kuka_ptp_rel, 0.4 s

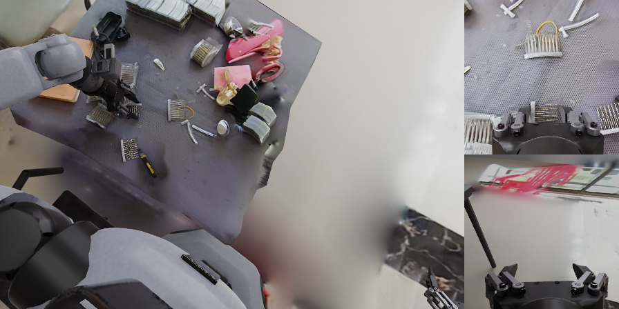R joints -97 44 68 105 34 -32 -46, 417 -448 100, 75 32 -58, 38 -93 -3, 90. L joints 152 -11 -94 -107 -32 29 43, 314 437 12, 18 -24 -95, -79 -61 0, 49. Camera 148 -28 970, 22 16 -96, 59 -80 0

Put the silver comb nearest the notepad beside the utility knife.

L: PTP_REL {A1 -0.02, A2 -0.08, A3 -0.05, A4 -0.07, A5 -0.02, A6 -0.13, A7 0.14}
L: GRIP(27.7)
